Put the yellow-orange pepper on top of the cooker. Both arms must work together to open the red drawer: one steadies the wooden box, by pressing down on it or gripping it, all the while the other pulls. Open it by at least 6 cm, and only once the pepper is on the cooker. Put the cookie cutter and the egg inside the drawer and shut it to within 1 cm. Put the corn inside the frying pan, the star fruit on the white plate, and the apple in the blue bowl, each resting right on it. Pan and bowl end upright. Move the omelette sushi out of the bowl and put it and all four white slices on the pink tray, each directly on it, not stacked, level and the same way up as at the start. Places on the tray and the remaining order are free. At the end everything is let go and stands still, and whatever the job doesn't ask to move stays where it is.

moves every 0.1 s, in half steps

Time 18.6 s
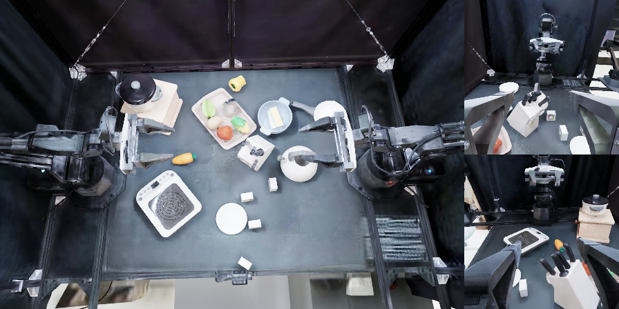C570 R539673321400500495495503600063 L460674321600500505495504600063

R495500516508506494500 L495492514504494506500
R488500531514510491500 L491484530509490512500
R482506549523514483500 L486480545513484523500
R477510561527518477500 L483478555515480529500
R477516565529518471500 L481484555514482535500
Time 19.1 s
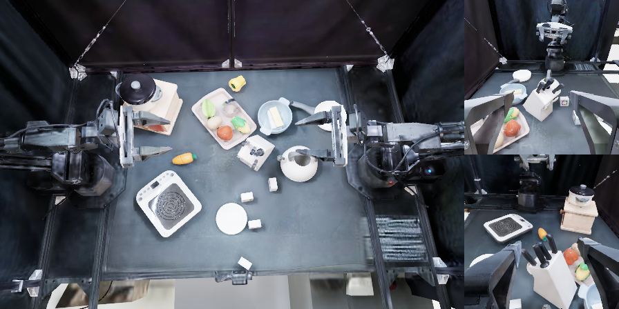C570 R537677328401513504502490599063 L457674328598517513488495599063

R477516567527516469500 L481486555512482537500
R477518567526514467500 L481488553510484539500
R477518569526512467500 L484488551508484538500
R477516569522510467500 L483490553506486540500
R477516571518510465500 L481488553506486540500
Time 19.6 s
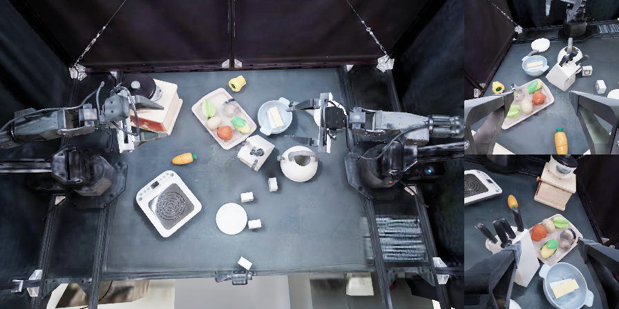C570 R533685342409538517505468594063 L453674338586545524482482597063

R479520567514508467500 L481490553502486536500
R481518559512506469500 L484492543500490532500
R484514547507506474500 L488492537501492526500
R486508539507504480500 L491490530499494520500
R488502533507502486500 L493488524499494516500
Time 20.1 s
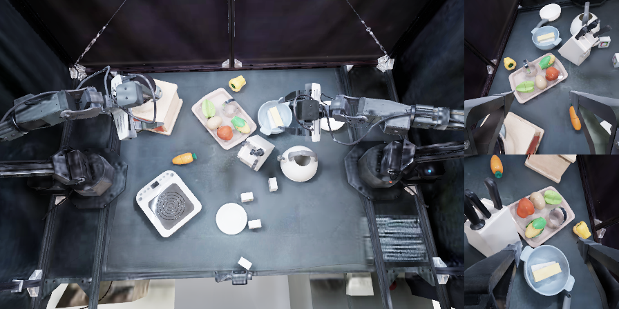C570 R530692352421557523499461592063 L449675345571564529482476596063

R490498532504502490500 L495486522499494512500
R491494528502502492500 L497488518500496508500
R491492524502502494500 L497486518500496506500
R491490522502502496500 L497486516500496506500
R491490522502502496500 L497486516500496504500
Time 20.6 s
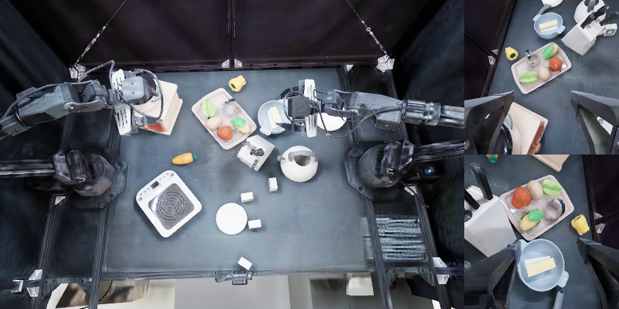C570 R530695356426563524495459591063 L448675348565571529483476596063

R491492522504502496500 L495486516500496504500
R493488518 L497484514
R493484514 L500484510
R495482512 L502484506
R496480510 L502484504
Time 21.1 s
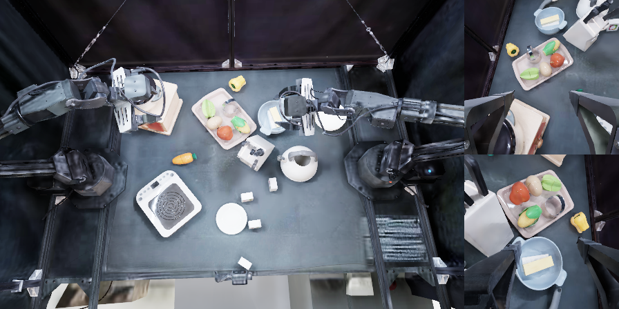C570 R529696357428565525494458591063 L447675349562573529484476596063

R496478510 L502482506
R496478508 L502484506
R496478508 L502482506
R496478510 L502482506
R494478508 L502482506
R494478508 L502482506
R496480510 L502482506
R496480510 L502482506
R496480508 L502482506
R496480508 L502482506
R496480508 L502486504
R496480508 L502492502
R496480508
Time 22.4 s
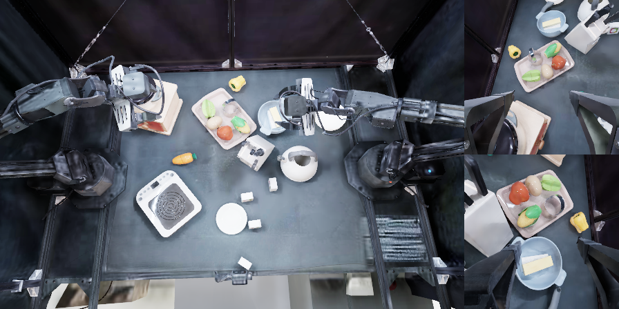C570 R529696357428565525494458591063 L447674349563571530483475595063

R496480508
R496482508
R496484506
R496484506
R498484506
R498484506
R498484506
R498484506
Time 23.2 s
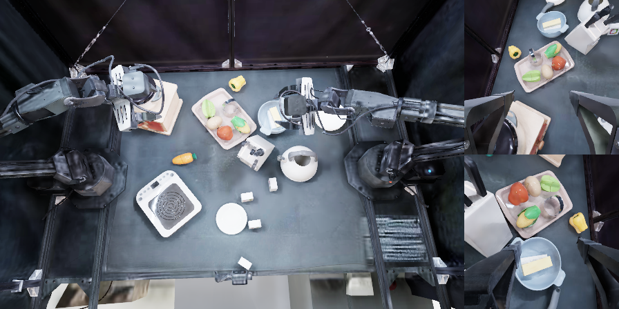C570 R529695358428565525494458591063 L448673349563571530482476595063

R498484506
R498488506
R498492502
hold
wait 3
R491510526498496490500 L496502510500500510500
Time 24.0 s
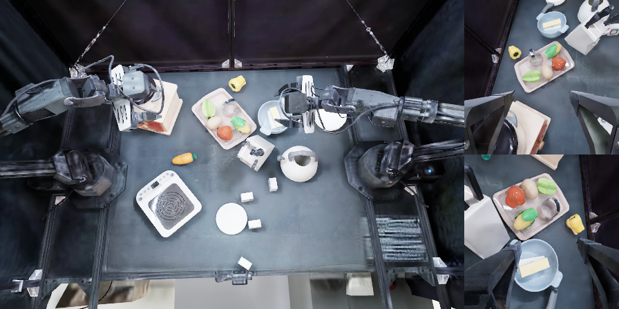C570 R528694359427564525494457590063 L448673350563571530482476595063

R484526551497492482500 L491502520497498520500
R481538571495492476500 L487504527497498526500
R485530553493496484500 L489502522497498520500
R484530549491494484500 L489502518497500514500
R479532555491490484500 L491500516497500512500
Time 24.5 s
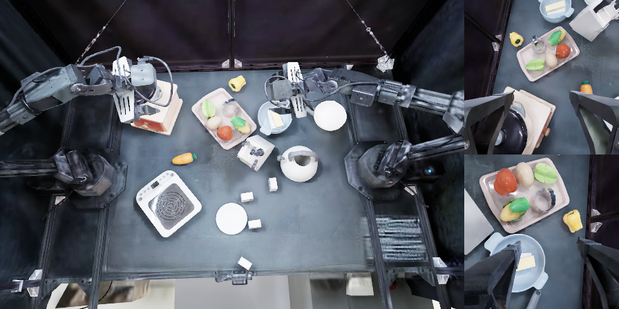C570 R524699371436574520481460590063 L446673354553580529484476596063

R479538567491488480500 L489500516497500514500
R479540571487486481500 L494502508498500510500
R479540569487484481500 L496500502
R479538569485484483500
R479536569485484485500
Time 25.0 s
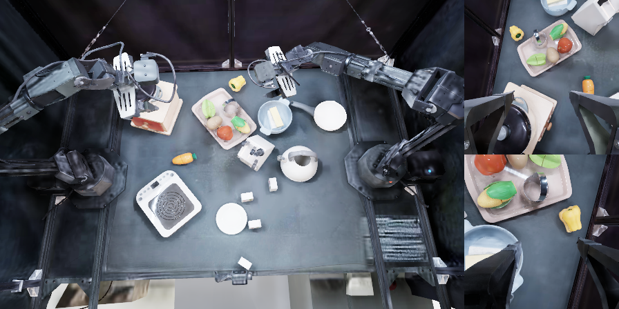C570 R520708386446584507465471589063 L445673355549583528484476596063

R477534569485482487500
R479532567484482489500
R479532567482482491500
R477530567482480493500
R479528567482480493500
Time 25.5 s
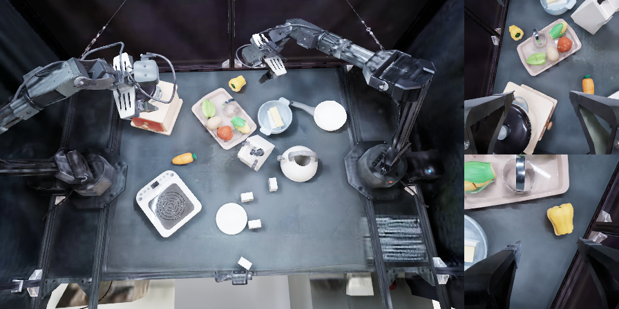C570 R515716400453588491452483586063 L445673355548583528485476596063

R479526563482482495500
R479522553482482497500
R482516543484484499500
R486510533488486499500
R493498520494492502500
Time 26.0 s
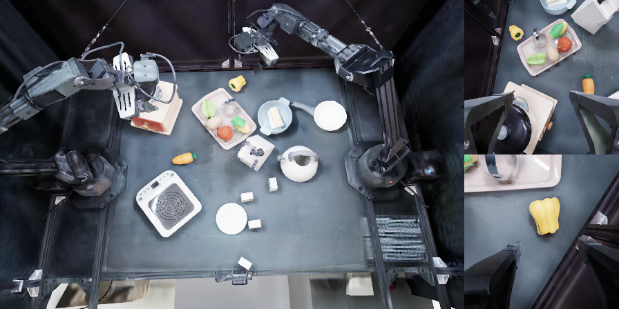C570 R510724413460588475441496581063 L445673355548583528485476596063

R492500504494492502500
R488502495492492502500
R488504491492492502500
R488502491492492502500
R490494492496494502500
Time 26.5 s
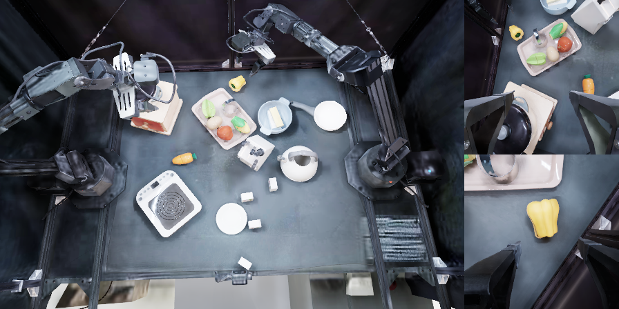C570 R509727413462587469438501578063 L445673355548583528485476596063

R494490492498496502500
R496486492
R496490492
R496496490498496502500
R499502488496496500500
R499500488
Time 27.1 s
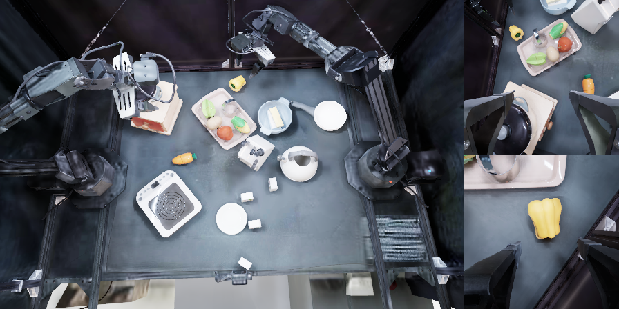C570 R509729413462587467437502578063 L445673355548583528485476596063

R496492490
R496486492
R496484494
R496484494
R496486492
R496484492
R496484492
R496484492
R496484492
R496484492
R496484492
R496484492
R496484492
R496484492
R496484492
R496484492
R496484492
R496484492
R496484492
R496484492
R496484492
R496484492
R496484492
R496484492
R496484492
R496484492
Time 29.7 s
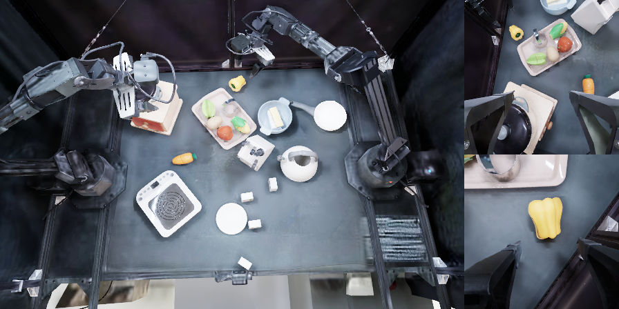C570 R509730413463587467437503578063 L445673355548583528485476596063

R496486492
R496488494
R496488496
R498490496
R500490498
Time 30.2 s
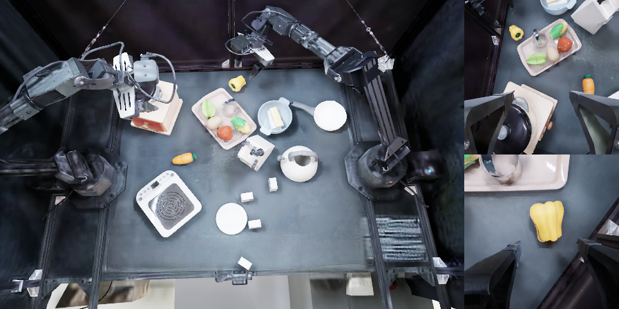C570 R508729412463586466436503577063 L445673355548583528485476596063

R502490500
R502492500
R502492500
R502492500
R502492500
R502494500
R502494500
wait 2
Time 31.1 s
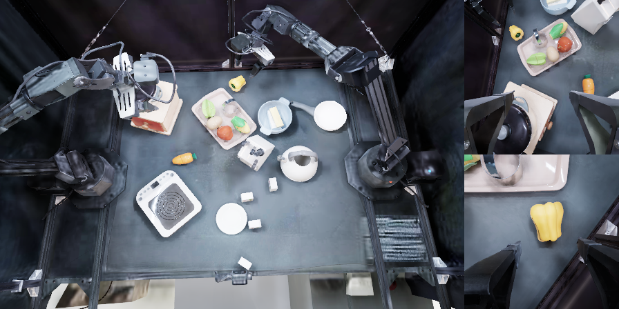C570 R508728412462586466436502577063 L445673355548583528485476596063

hold
hold
R490528498500496500500
R478556493500492500500
R478556493498492500500
R479566483496496498500
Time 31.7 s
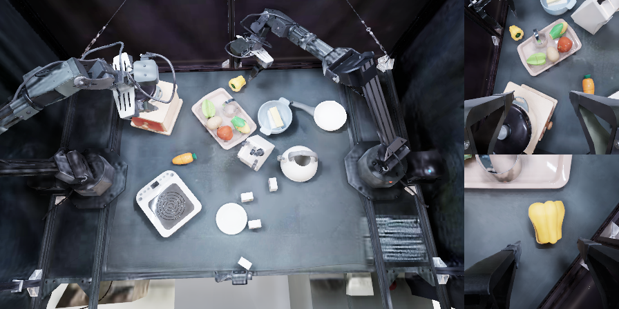C570 R508733412463586466434502575063 L445673355548583528485476596063

R473570471
R470570467
R468566462496496498500
R470550463496494498500
R470538463496494498500
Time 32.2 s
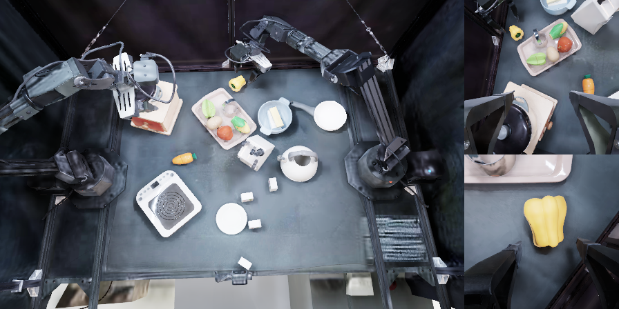C570 R507739412463586466435502576061 L445673355548583528485476596063

R470526467496494498500
R467518468498494500500
R468518466498492500460
R467516468498492500460
R468516466498492500460
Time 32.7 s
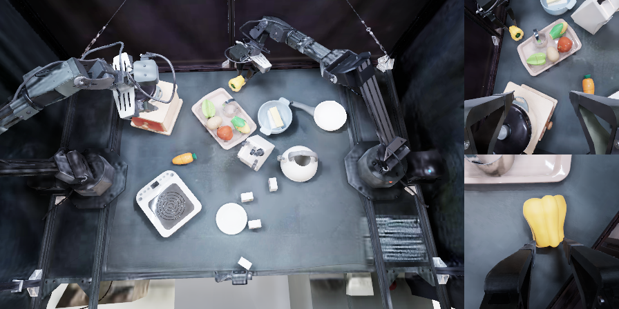C570 R507739413462586466436502577027 L445673355548583528485476596063

R470516467498492500471
R470516467500492500476
R470516465498492500477
R470516465498492500477
R470516467500492500490
R470482467500492500490
R467450468500492502490
R468426466500490500490
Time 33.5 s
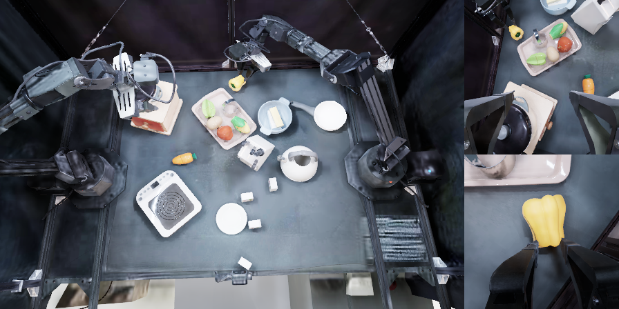C570 R507737412463586465437504577023 L445673355548583528485476596063

R467404468502490502490
R467424468502490504490
R465452468504490506490
R465474468504490506490
R465478470504490506490
